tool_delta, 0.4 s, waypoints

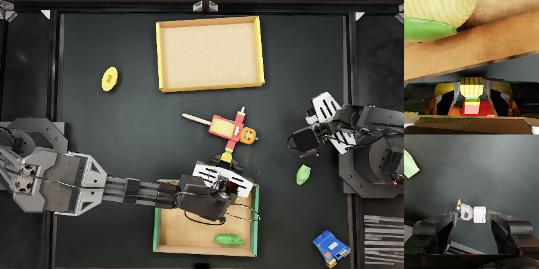R 306 801 89, -10 99 6, -48 -10 87, 48. L 66 829 -12, 12 92 36, -95 0 32, 28. Camera 847, 0 100 7, 100 0 0

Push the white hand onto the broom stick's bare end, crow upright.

R532541495510498467496 L500500500500501499491
